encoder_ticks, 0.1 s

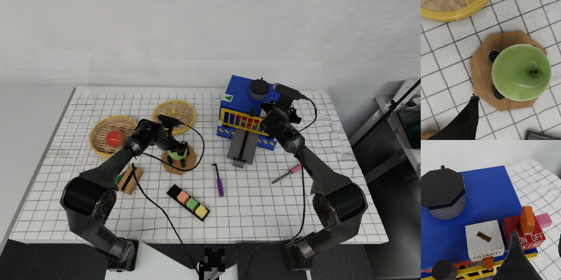R joints 25 94 -83 -52 57 74, 444 -259 285, 71 -40 -58, -49 -87 0, 39. L joints -21 95 -73 -1 51 0, 363 158 146, 31 -12 -94, -36 -93 0, 100. Camera -104 22 910, 55 -2 -84, 0 -100 2
2330,3118,1102,1454,2695,2886,39,1810,3126,1223,2041,2629,2051,100

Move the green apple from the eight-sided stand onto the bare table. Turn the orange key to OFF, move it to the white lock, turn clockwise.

2327,3119,1102,1452,2690,2890,38,1810,3126,1223,2041,2629,2052,100
